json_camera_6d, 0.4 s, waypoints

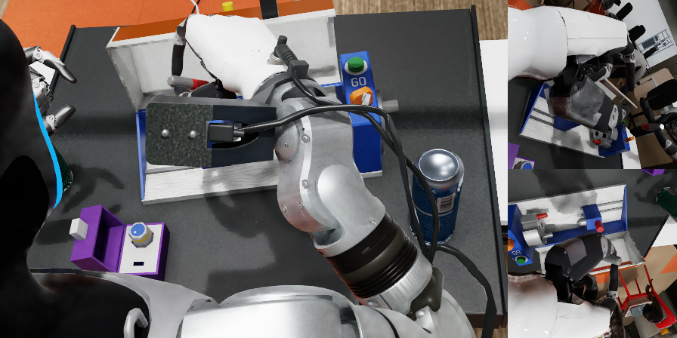R -78 -87 675, -55 22 80, -17 -97 16, 10, tips 10 91 180, 0 117 179, -11 83 117, -28 85 117, -46 87 119. L -186 -76 686, 100 -2 -8, 1 98 -18, 23, tips 6 -83 183, -4 -124 180, -16 -83 118, -33 -83 117, -51 -87 118. Camera 740, -16 -56 -81
{"right": {"position": [-0.078, -0.087, 0.675], "rotation": [-0.816, 0.050, -0.575, -0.169, -0.973, 0.156], "gripper": 0.010, "thumb": [0.010, 0.091, 0.180], "index": [0.000, 0.117, 0.179], "middle": [-0.011, 0.083, 0.117], "ring": [-0.028, 0.085, 0.117], "little": [-0.046, 0.087, 0.119]}, "left": {"position": [-0.186, -0.076, 0.686], "rotation": [-0.084, -0.183, -0.980, 0.009, 0.983, -0.184], "gripper": 0.023, "thumb": [0.006, -0.083, 0.183], "index": [-0.004, -0.124, 0.180], "middle": [-0.016, -0.083, 0.118], "ring": [-0.033, -0.083, 0.117], "little": [-0.051, -0.087, 0.118]}}

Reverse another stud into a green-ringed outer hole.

{"right": {"position": [-0.099, -0.091, 0.637], "rotation": [-0.558, 0.001, -0.830, -0.192, -0.973, 0.128], "gripper": 0.000, "thumb": [0.010, 0.090, 0.180], "index": [0.000, 0.117, 0.179], "middle": [-0.011, 0.083, 0.117], "ring": [-0.028, 0.085, 0.117], "little": [-0.046, 0.087, 0.119]}, "left": {"position": [-0.174, -0.078, 0.678], "rotation": [-0.217, -0.158, -0.963, 0.009, 0.987, -0.163], "gripper": 0.030, "thumb": [0.006, -0.083, 0.183], "index": [-0.004, -0.124, 0.180], "middle": [-0.016, -0.083, 0.118], "ring": [-0.033, -0.083, 0.117], "little": [-0.051, -0.087, 0.118]}}
